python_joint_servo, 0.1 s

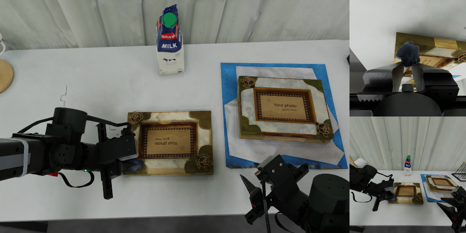R joints 1 112 16 59 -31 -21, 318 -161 78, 66 54 -53, -63 77 1, 42. L joints -6 118 53 -8 33 67, 346 119 53, 17 -61 -77, 97 22 4, 13. Camera 152 -5 702, 44 3 -90, 3 -100 -2
right.servo_j([0.023, 1.957, 0.273, 1.028, -0.546, -0.372])
right.gripper.move(0.042)
left.servo_j([-0.110, 2.052, 0.917, -0.134, 0.582, 1.171])
left.gripper.move(0.013)

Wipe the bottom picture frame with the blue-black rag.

right.servo_j([0.023, 1.948, 0.272, 1.022, -0.549, -0.376])
left.servo_j([-0.104, 2.065, 0.907, -0.111, 0.596, 1.185])
left.gripper.move(0.000)
